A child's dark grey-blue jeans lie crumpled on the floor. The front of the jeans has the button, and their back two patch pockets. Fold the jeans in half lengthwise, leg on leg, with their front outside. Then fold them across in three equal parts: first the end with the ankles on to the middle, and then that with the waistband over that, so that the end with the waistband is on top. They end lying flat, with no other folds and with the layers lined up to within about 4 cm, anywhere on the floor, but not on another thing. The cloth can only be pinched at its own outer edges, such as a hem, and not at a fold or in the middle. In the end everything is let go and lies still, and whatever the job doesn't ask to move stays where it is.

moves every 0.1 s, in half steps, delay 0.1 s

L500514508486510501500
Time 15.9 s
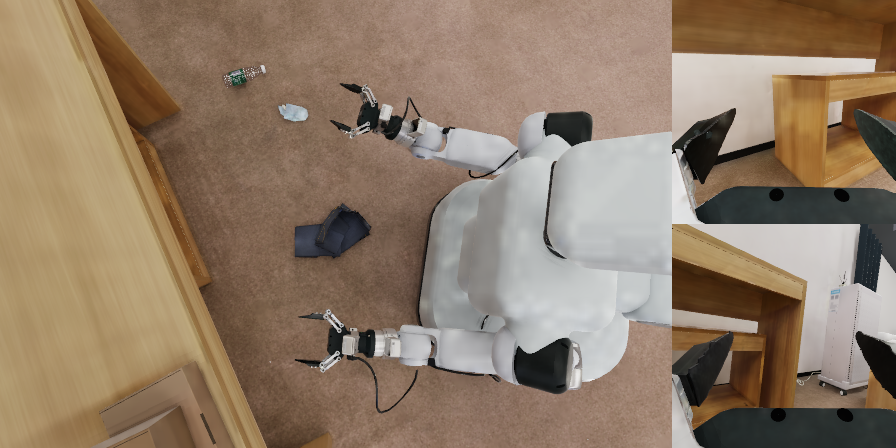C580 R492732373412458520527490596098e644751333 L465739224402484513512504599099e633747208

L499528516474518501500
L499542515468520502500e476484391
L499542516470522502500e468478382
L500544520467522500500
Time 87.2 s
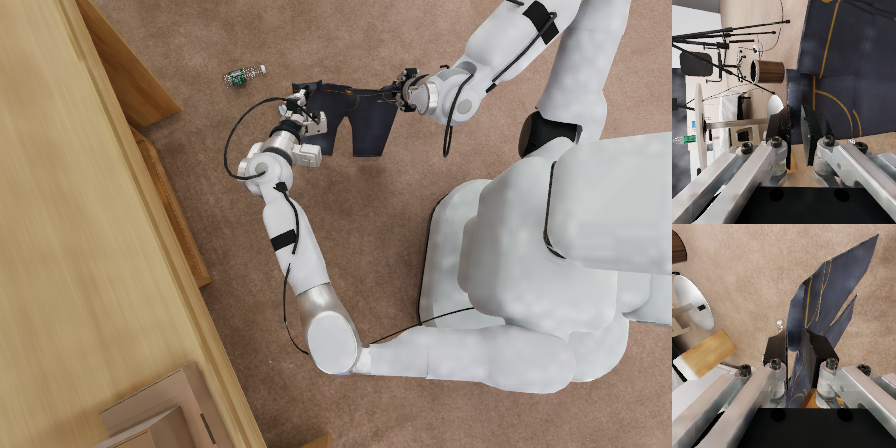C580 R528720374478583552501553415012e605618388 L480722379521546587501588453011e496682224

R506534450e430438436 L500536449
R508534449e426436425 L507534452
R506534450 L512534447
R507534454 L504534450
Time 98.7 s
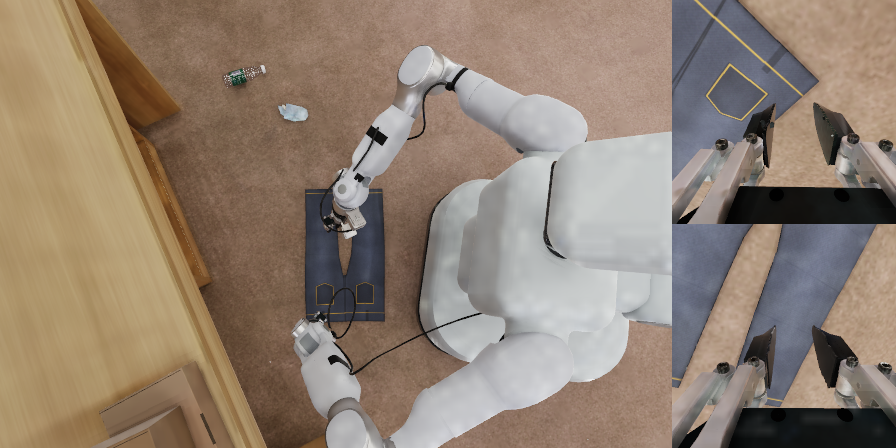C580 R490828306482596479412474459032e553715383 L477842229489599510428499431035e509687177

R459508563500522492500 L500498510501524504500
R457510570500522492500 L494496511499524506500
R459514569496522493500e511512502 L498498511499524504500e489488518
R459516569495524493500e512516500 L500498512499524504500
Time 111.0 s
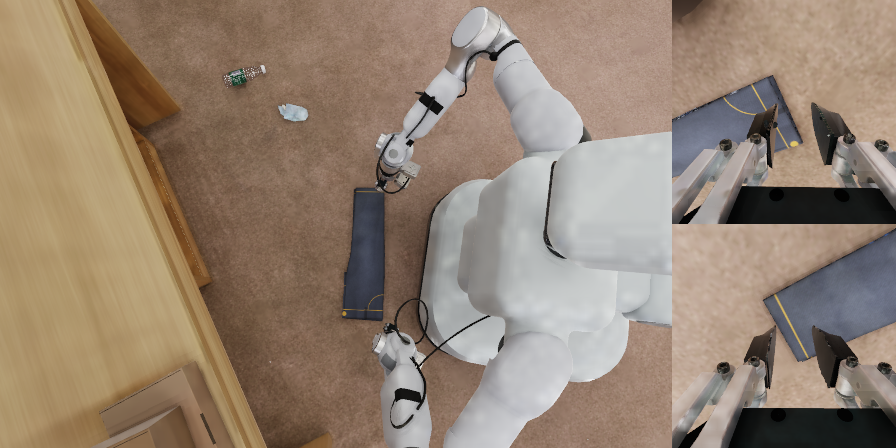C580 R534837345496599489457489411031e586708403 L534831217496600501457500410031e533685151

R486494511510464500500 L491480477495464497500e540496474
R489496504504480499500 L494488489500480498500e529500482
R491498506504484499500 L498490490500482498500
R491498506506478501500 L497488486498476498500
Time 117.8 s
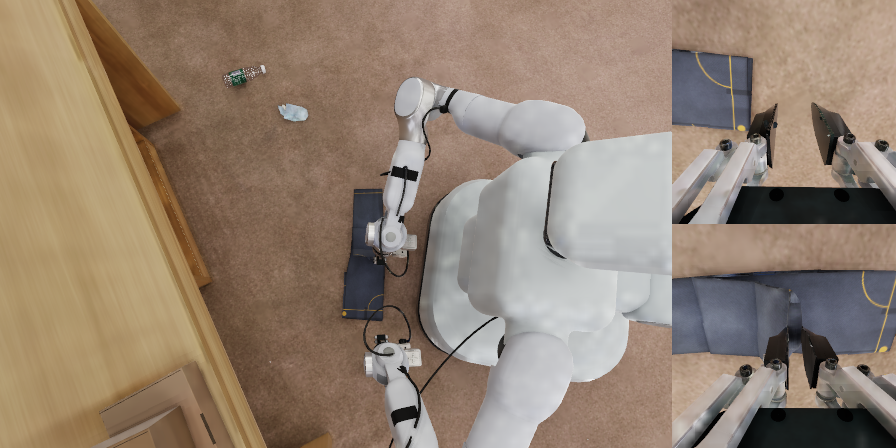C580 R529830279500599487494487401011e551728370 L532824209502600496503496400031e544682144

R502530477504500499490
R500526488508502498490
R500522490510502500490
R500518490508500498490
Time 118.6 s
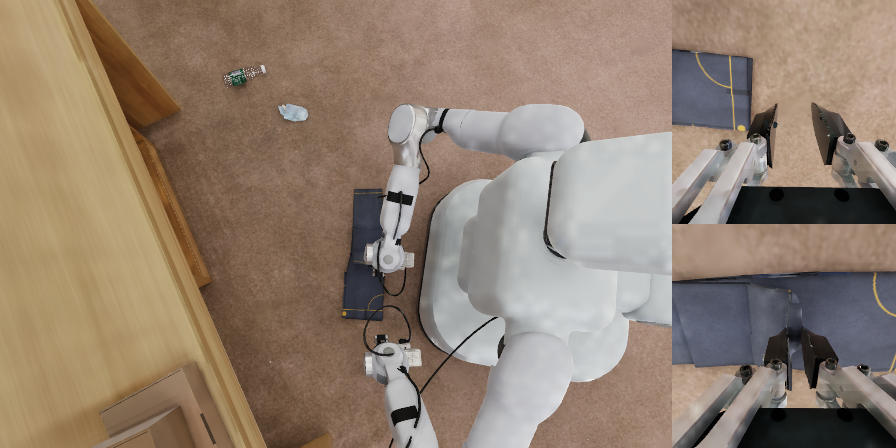C580 R529840273500600497492497400011e548735357 L532824209502600496503496400031e544682144

R499512496506500499490
R504506497
R502502498
hold
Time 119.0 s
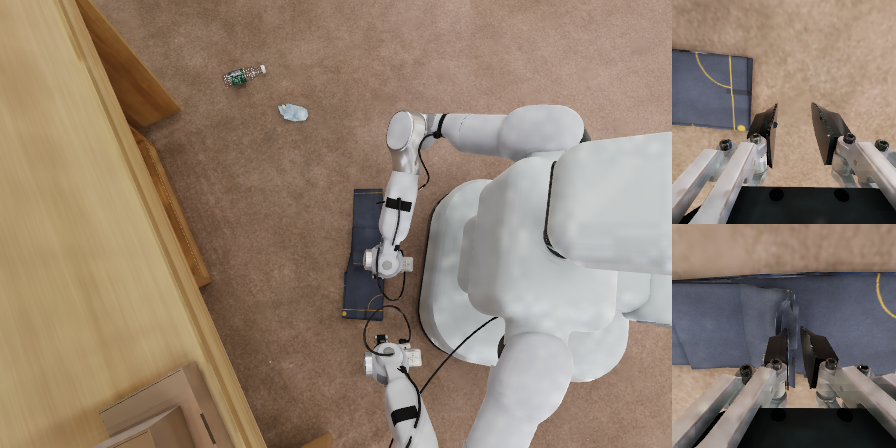C580 R528841273501600500493500400011e547736354 L532824209502600496503496400031e544682144

hold
hold
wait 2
R500500500500500500522
R500500500500500500522
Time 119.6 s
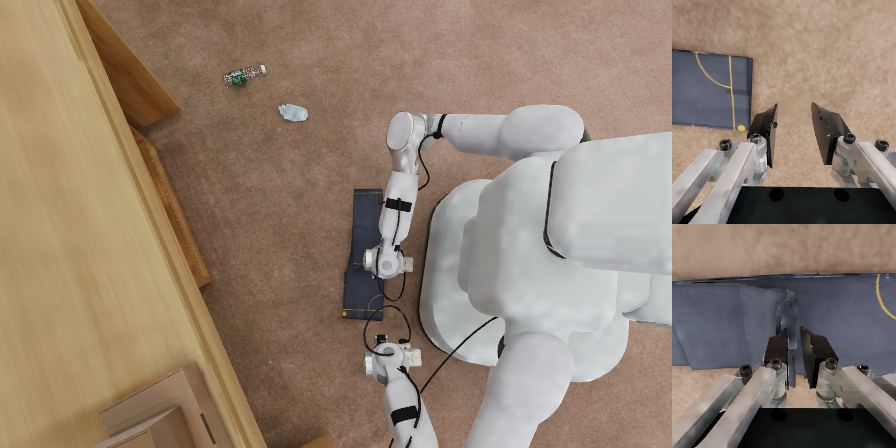C580 R529842273501600500493500400012e547736354 L532824209502600496503496400031e544682144

R500500502500500500518
R500500500500500500506
hold
hold
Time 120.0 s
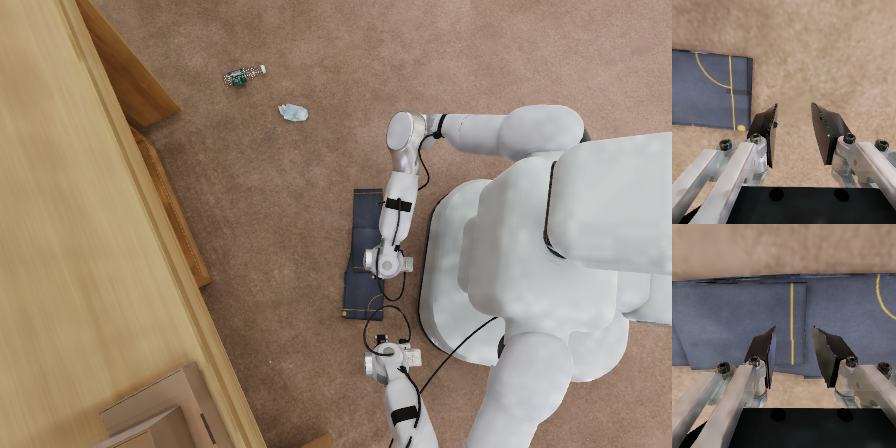C580 R529842273501600500493500400031e547736354 L532824209502600496503496400031e544682144

hold
R500476508
R499454515
R495456536
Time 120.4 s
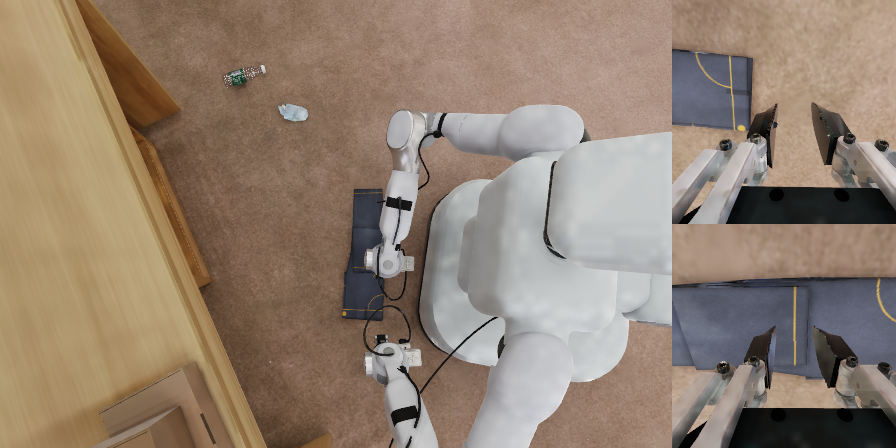C580 R530839274502600501493501400031e547735356 L532824209502600496503496400031e544682144

R495470558498498502500
R498480570e501460559
R499482569500498502500e501456557
R498480572
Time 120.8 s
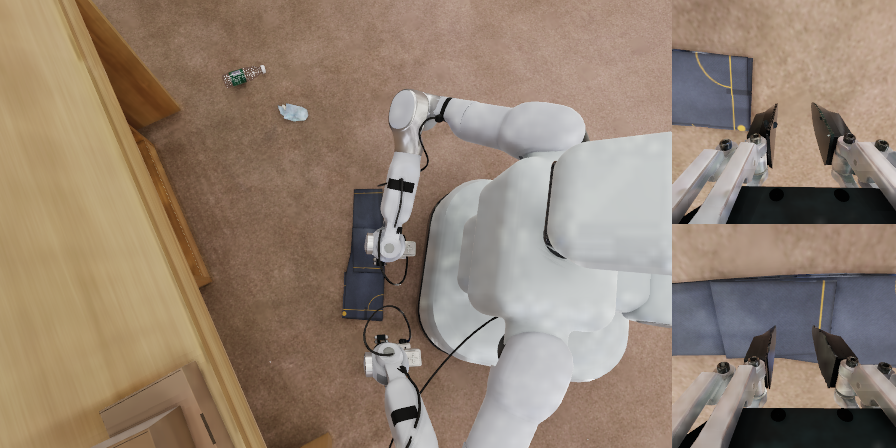C580 R529833286501600500494500400031e548728367 L532824209502600496503496400031e544682144

R499482569502496500500
R498486570
R498488570
R500490571500498502500
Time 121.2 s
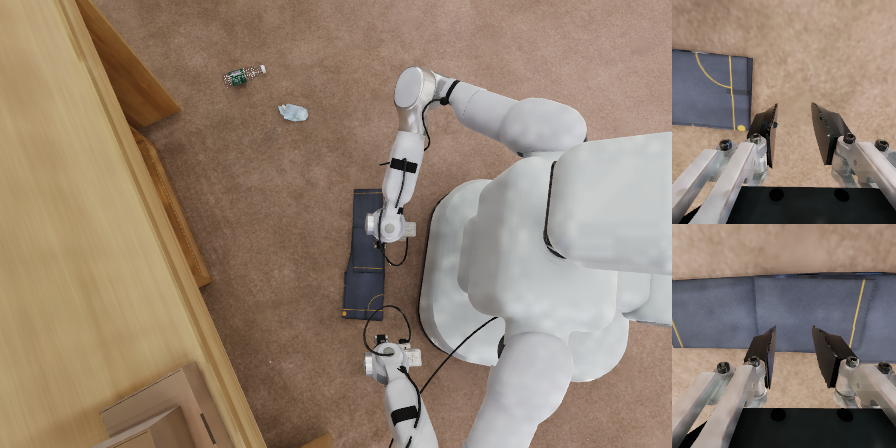C580 R530831298501600501496501400031e551721377 L532824208502600496503496400031e544682144

R500496571
R502500573500498500500
R502500571
R500504571500498500500
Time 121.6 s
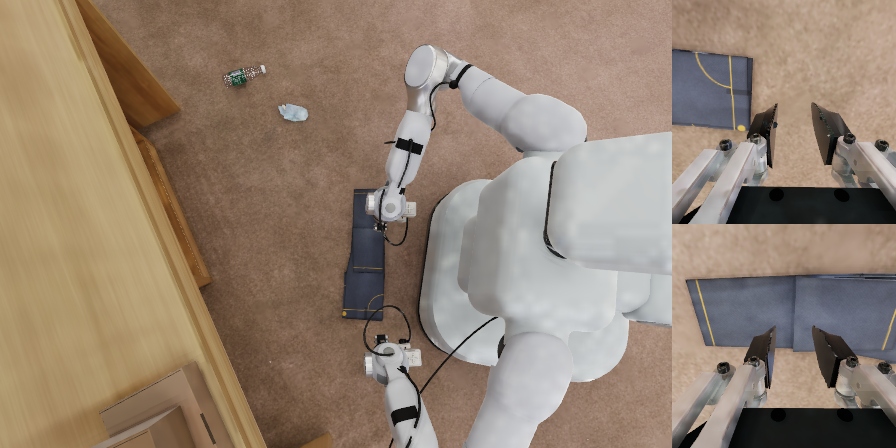C580 R530830312501600500497500400031e557715387 L532824208502600496503496400031e544682144

R500510573
R500510573502498502500
R500514573
R500516571
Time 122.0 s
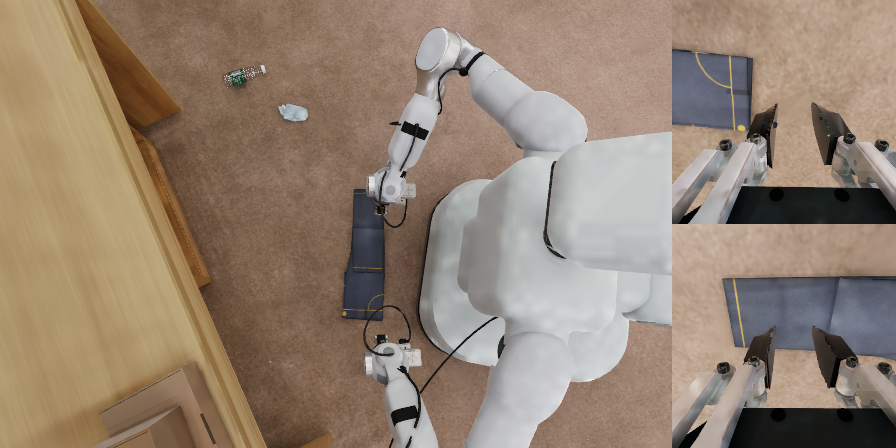C580 R530832326500600500500500400031e564710393 L532824208502600496503496400031e544682144

R499518569502500500500
R499510545
R499508535e520496510
R498508533500498500500
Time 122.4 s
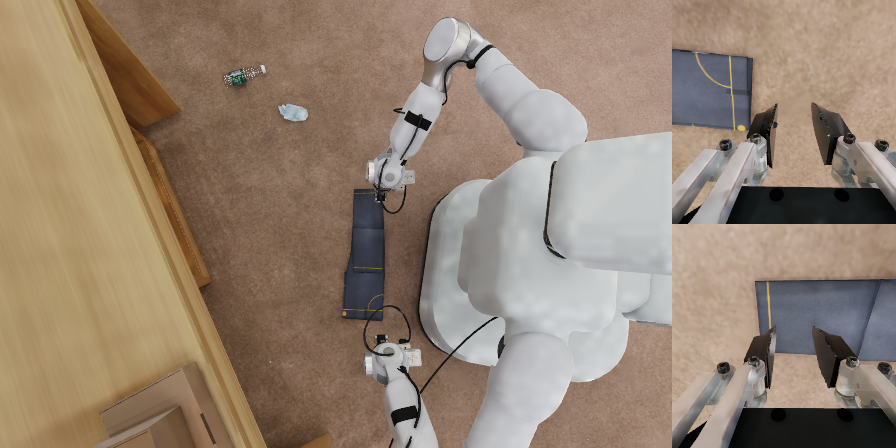C580 R530835337501600501501501400031e569707397 L532824208502600496503496400031e544682144

R499508537
R498506529
R498504523
R500504520
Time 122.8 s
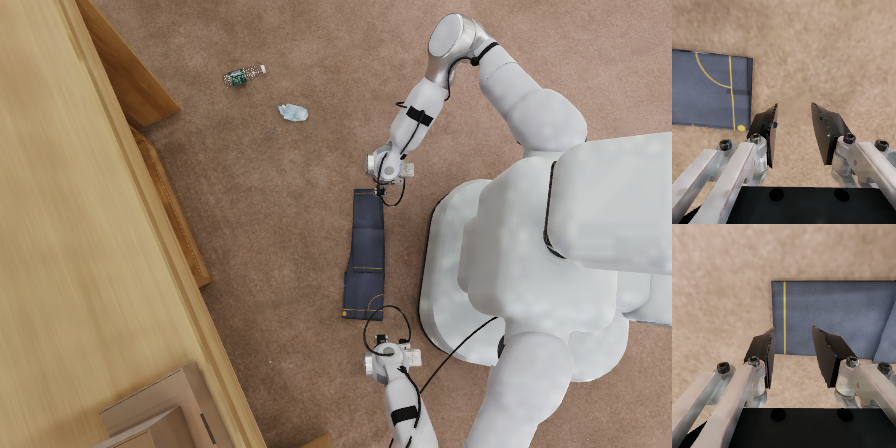C580 R531837342501600501501501400031e571706399 L532824209502600496503496400031e544682144

R500504518
R500504518
R500504518500498502500
R499504516e495486503
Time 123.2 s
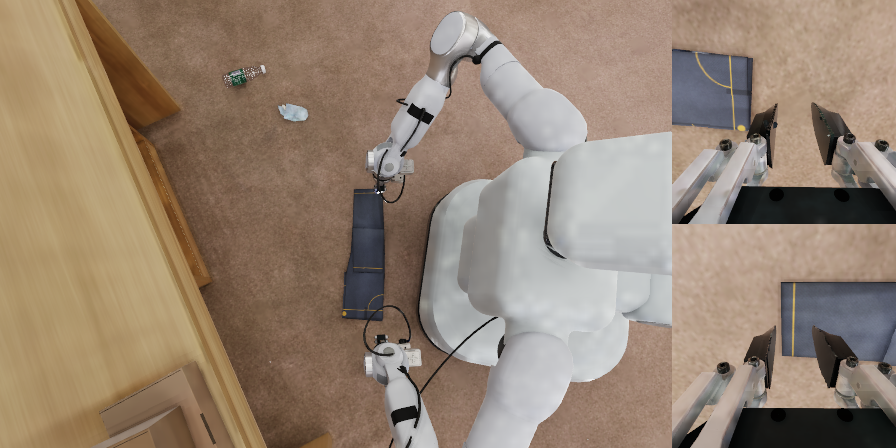C580 R531837345500600501501501400031e572705399 L532824209502600496503496400031e544682144

R500502510e490488500
R497498505
R496498499
hold
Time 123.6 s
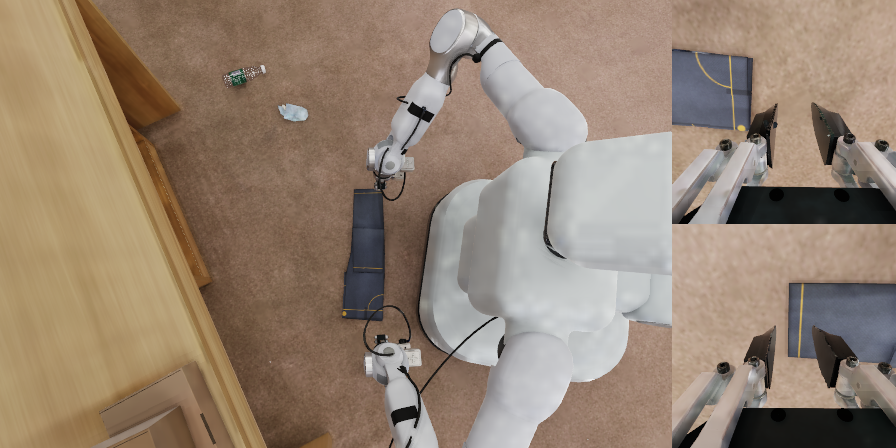C580 R531838347500600501502501400031e571704399 L532824208502600496503496400031e544682144

hold
R498526498
R498550500
R505556503
R507546505
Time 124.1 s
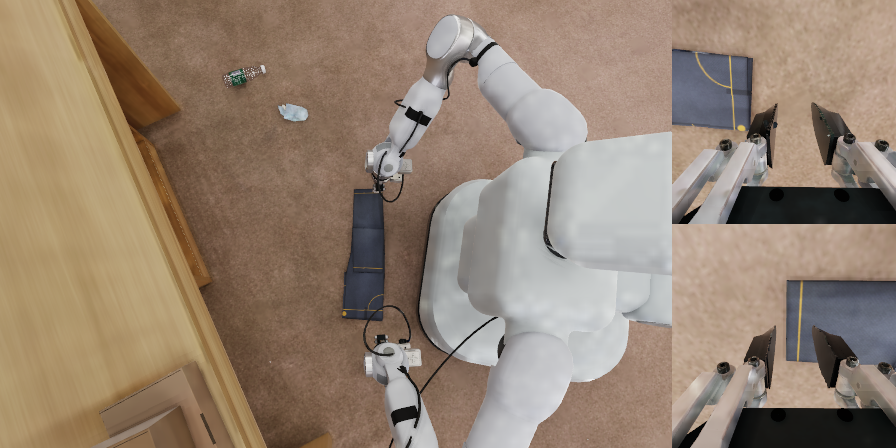C580 R530844346500600500502500400031e570707398 L532824208502600496503496400031e544682144

R505536503
R503530504
R500520502
R500516502
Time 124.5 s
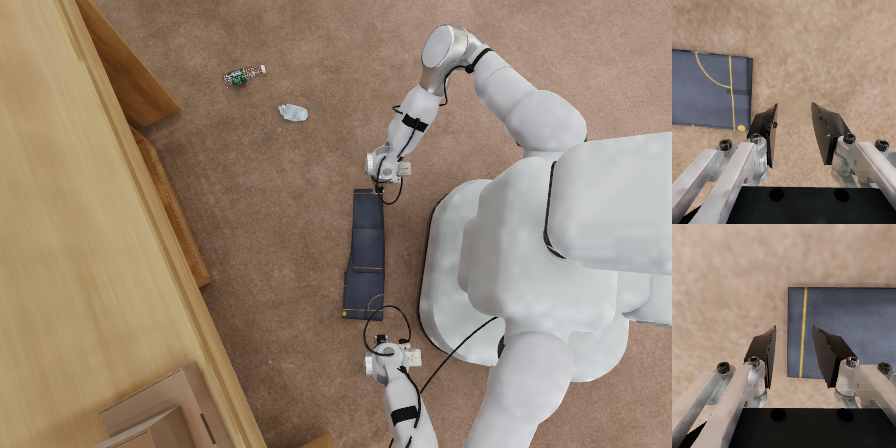C580 R530850347500600501502501400031e568710395 L532824208502600496503496400031e544682144

R500516502
R502516502
R502516502
R502516502
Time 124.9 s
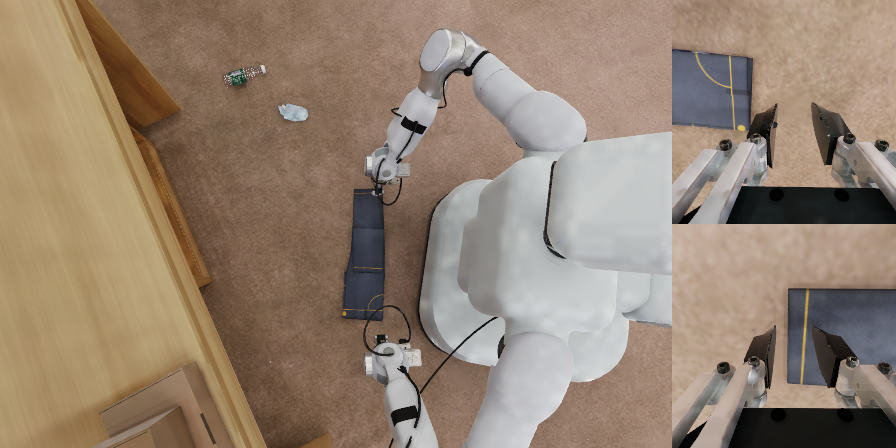C580 R530853347500600501502501400031e567712394 L532824208502600496503496400031e544682144

R502514502
R502508502500500498468
R502504502500500498468
R500502502500500500479
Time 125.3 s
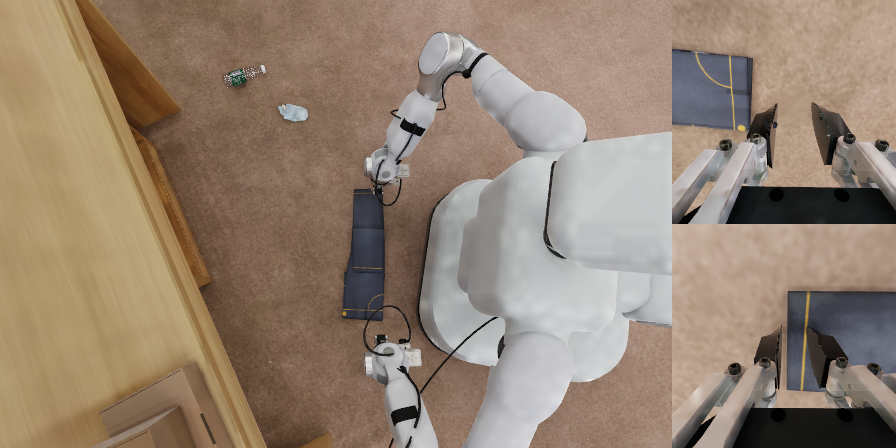C580 R531855347500600500502500400016e567713393 L532824208502600496503496400031e544682144

R500500500500500500490
R500500500500500500490
R500500500500500500489
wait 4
R500460490
R502420479
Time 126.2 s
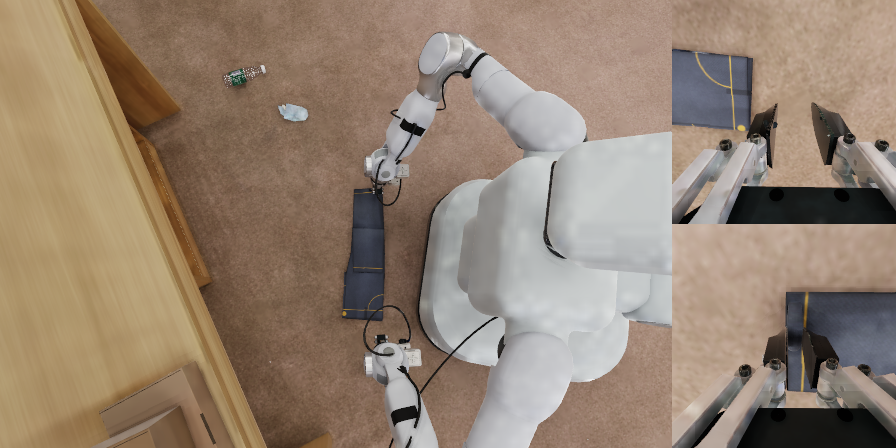C580 R532853347501600501502501400012e568711395 L532824208502600496503496400031e544682144

R493400465
R492402459
R493410446
R493414434
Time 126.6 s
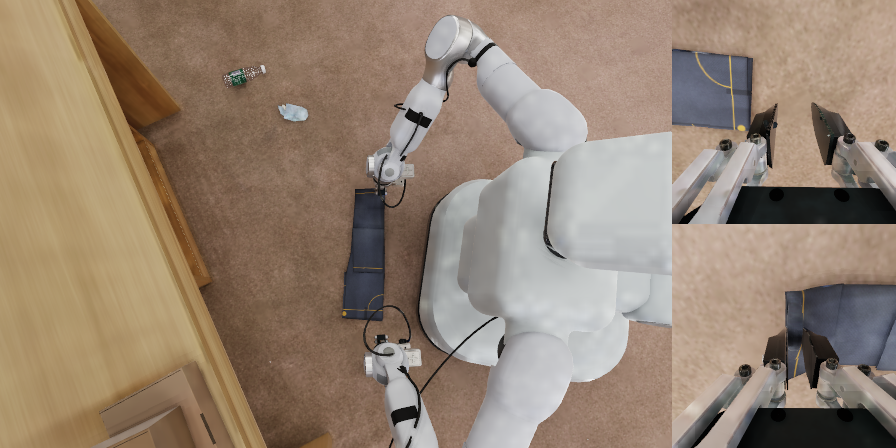C580 R532837341501600501501501400012e569706398 L532824208502600496503496400031e544682144

R491420424
R490424420498500502490
R490444420
R491462422496500503490e471524475
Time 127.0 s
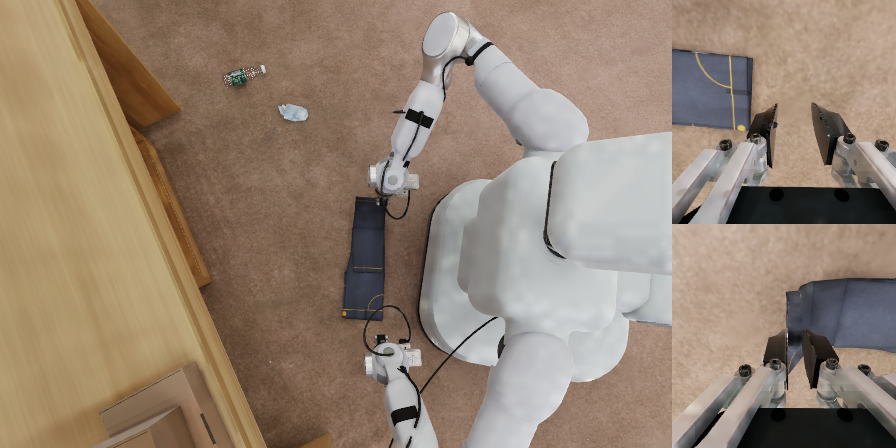C580 R531822327501600502500502400012e565704396 L532824208502600496503496400031e544682144

R495472432e475526474
R500478429
R497478425
R496480429498500500490
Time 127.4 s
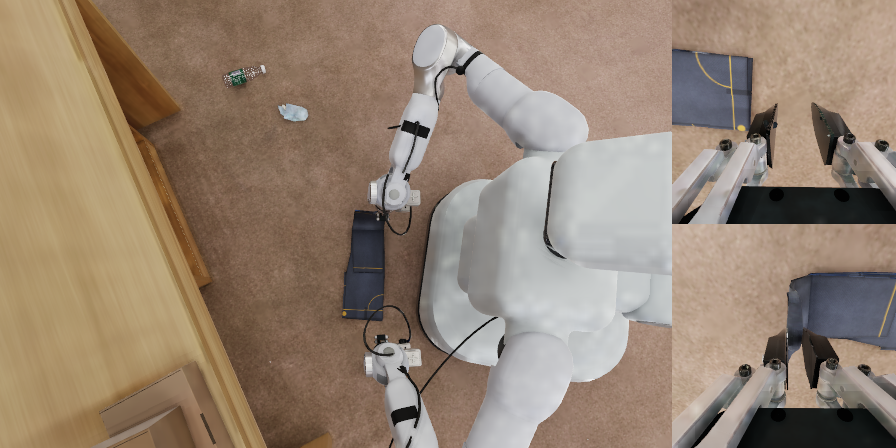C580 R530816314500600501499501400012e559709391 L532824208502600496503496400031e544682144

R496492429
R497502425
R498506429500502498490e446514445
R497516431e448510443
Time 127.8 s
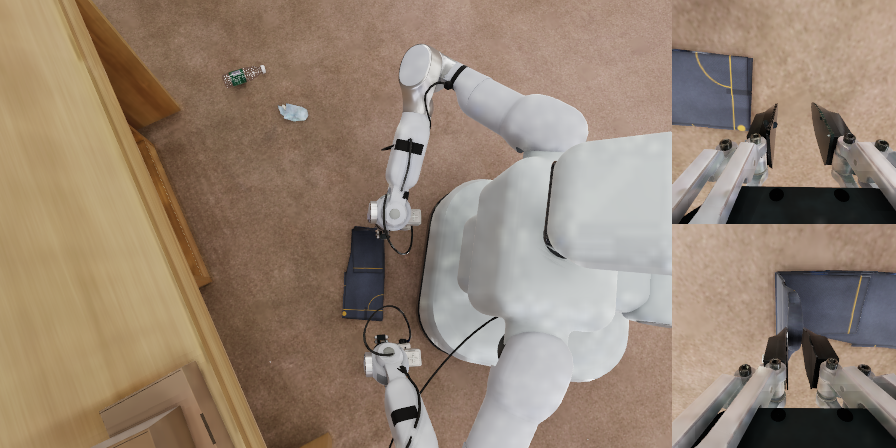C580 R530815300501600501498501400012e550714382 L532824208502600496503496400031e544682144

R491524434
R499526441500500500490
R501536445
R500546447500502500490e470520443
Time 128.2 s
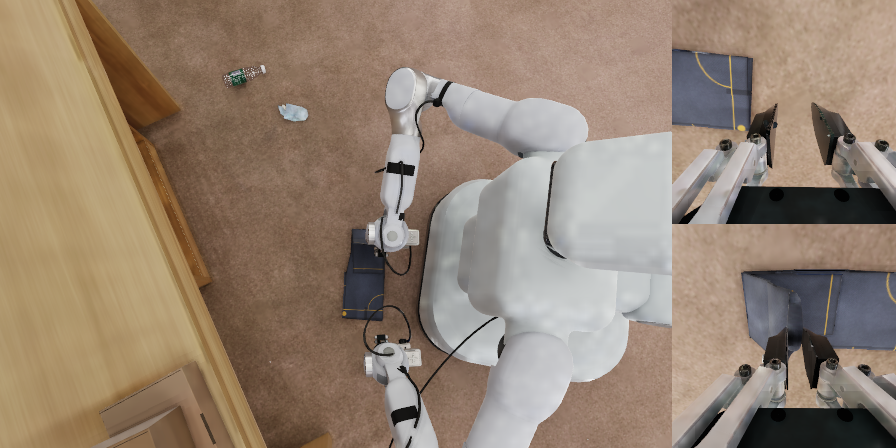C580 R529820287501600500497500400012e542718370 L532824208502600496503496400031e544682144

R500546449e473516444
R499546462502502500490
R498546468
R501544473
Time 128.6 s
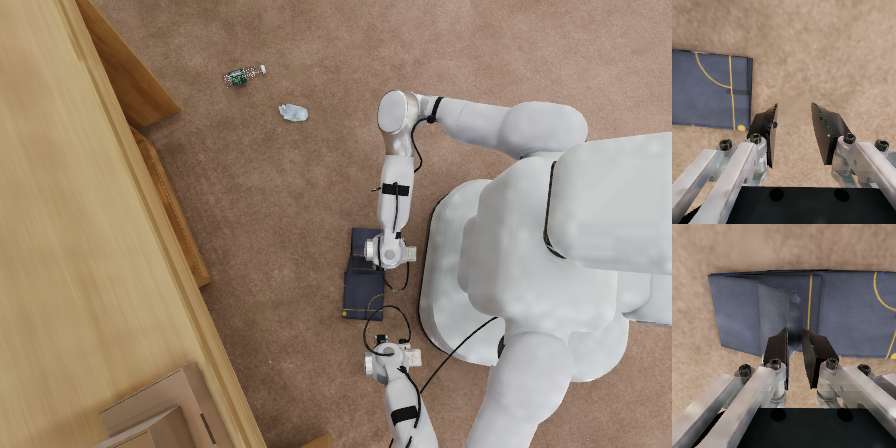C580 R528829278501600500495500400012e539722360 L532824208502600496503496400031e544682144

R502532479500502500490
R501526485
R500524490
R501522494
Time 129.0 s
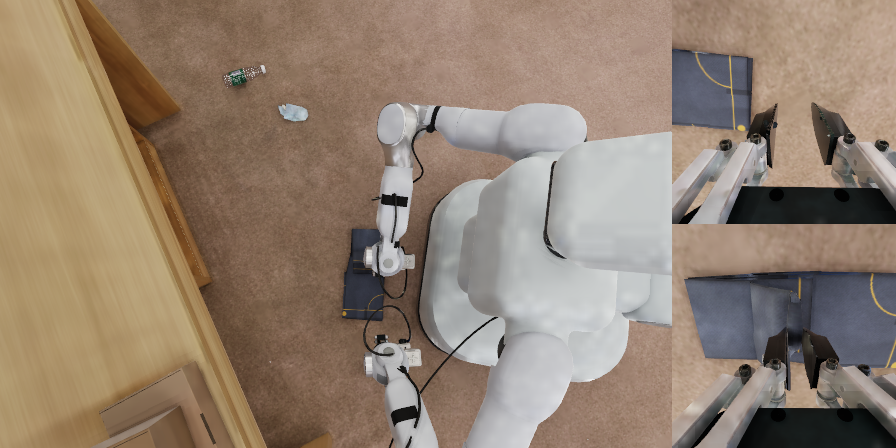C580 R528835274501600500494500400012e539726355 L532824208502600496503496400031e544682144

R501518494
R501514494500502500490
R499514494
R499514494
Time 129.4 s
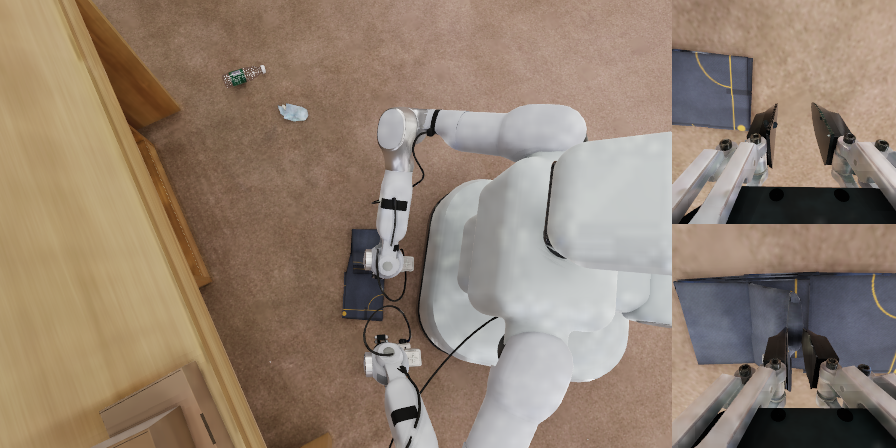C580 R528838273501600500493500400012e539728353 L532824208502600496503496400031e544682144

R499514494
R502508498
R502504500e508508500
Re509508502
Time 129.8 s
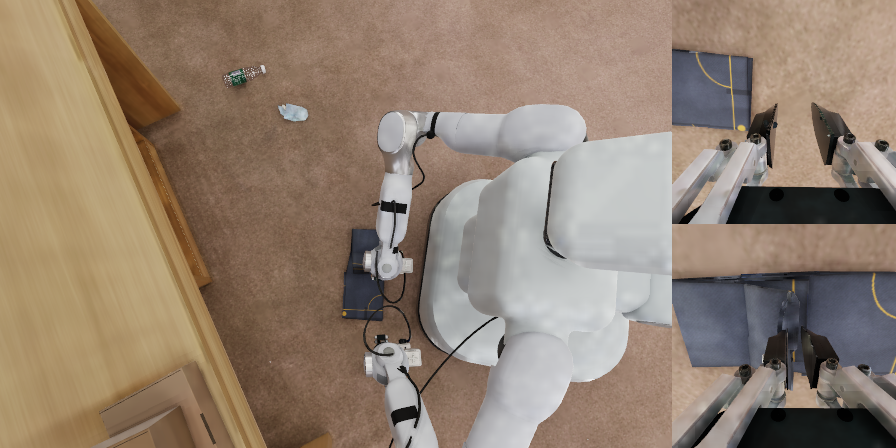C580 R528840272501600500493500400012e540729352 L532824208502600496503496400031e544682144

hold
hold
hold
hold
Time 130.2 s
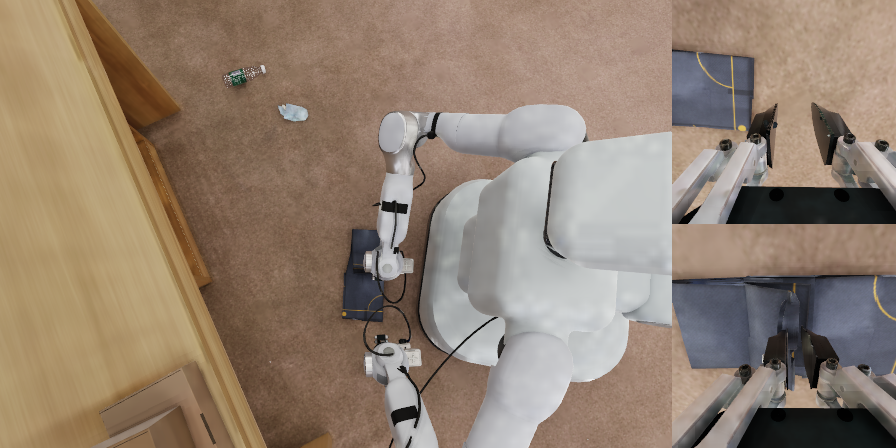C580 R529840272501600500493500400012e540730352 L532824208502600496503496400031e544682144

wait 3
R500500500500500500521
R500500500500500500521
R500500500500500500517
R500500500500500500506
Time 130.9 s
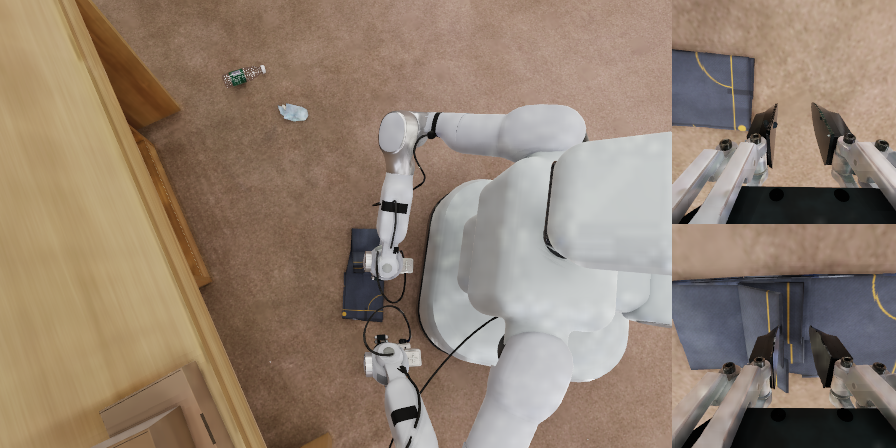C580 R528840272501600500493500400028e540730352 L532824208502600496503496400031e544682144

hold
hold
hold
R499476504
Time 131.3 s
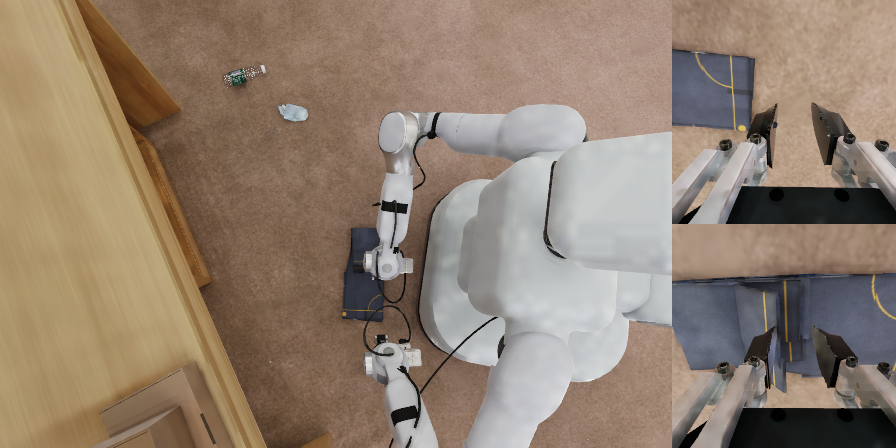C580 R528840272501600500493500400031e540730352 L532824208502600496503496400031e544682144

R498450509
R492444530500498502500
R489452549502498502500
R492460563
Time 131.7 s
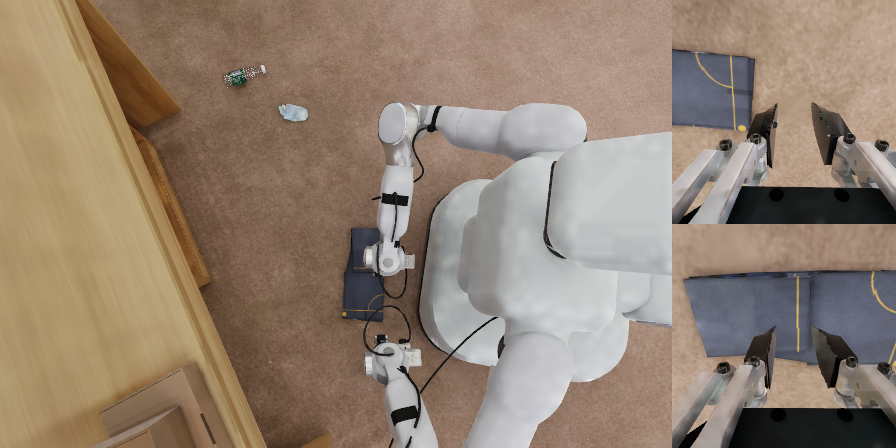C580 R528833276501600501494501400031e540726357 L532824208502600496503496400031e544682144

R492460561502498502500
R492460563
R494462560504498499500e497448545
R492462561e494442544
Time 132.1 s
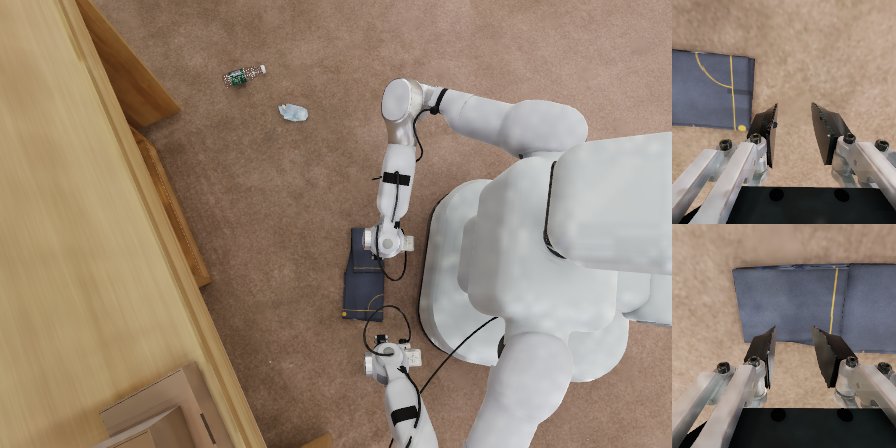C580 R527825289501600504495504400031e541718368 L532824208502600496503496400031e544682144

R488460562502496502500
R492462565504496501500
R496462562
R494462562502498502500
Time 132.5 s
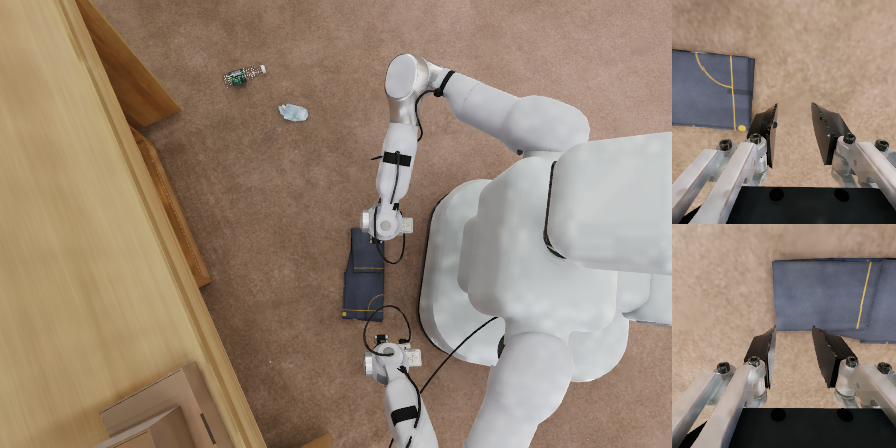C580 R525817303501600506497506400031e543707378 L532824208502600496503496400031e544682144

R494462562504498501500e514444542
R494462562e514440538 L499516516
R492460563502498500500 L498532533
R492462565504498501500 L500538541
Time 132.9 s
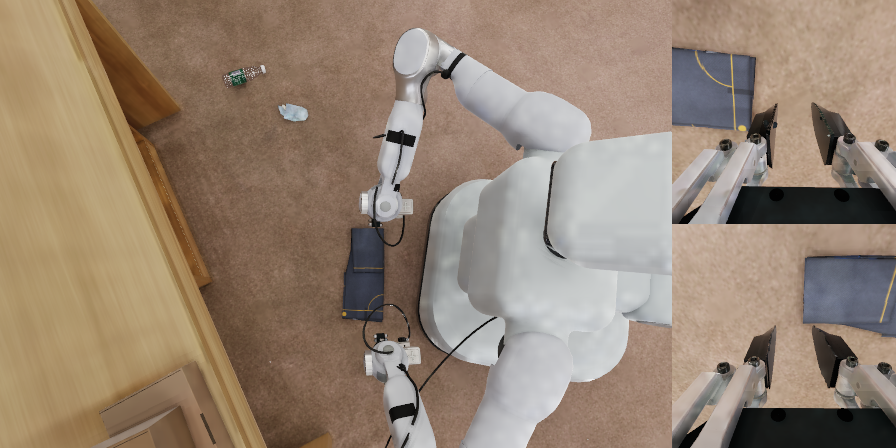C580 R523810316501600508498508400031e547698387 L531827212502600496504496400031e539684147

R494462562 L499538537
R494462562504498499500 L500538539
R492462563 L500536539
R492462561502498502500 L500538539
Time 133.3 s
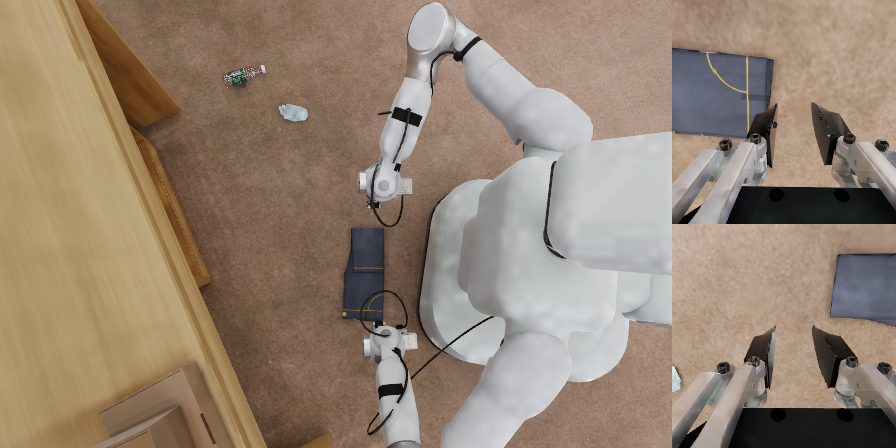C580 R522803327500599511500511401031e553690394 L531833219502600495504495400031e530690154

R494462562 L498538539
R495464556502500502500e533456524 L497534537
R497476535e514464511 L498522523e491528518
R498480529502498500500 L500510508e503514504
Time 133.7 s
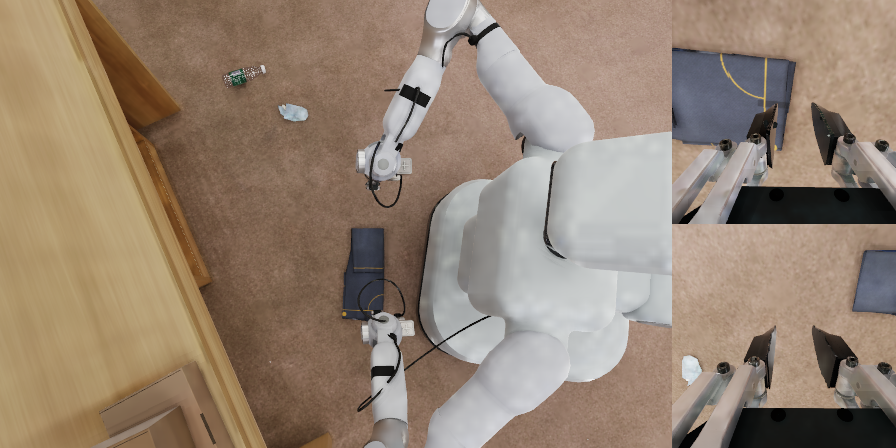C580 R520797339500599512500512401031e561683400 L531840226502600496503496400031e523696161

R500482529
R497482527
R498486521502500500500
R499488516e505478503
